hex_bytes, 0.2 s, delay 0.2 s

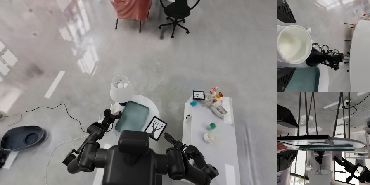R 258 1426 381, -70 21 68, -15 -98 14, 60. L -213 1385 611, 17 57 80, 98 0 -21, 104. Camera 1442, 1 86 50, 100 -1 0

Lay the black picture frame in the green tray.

7FB8008DE74B809806A1C7FD8006A4800800800108
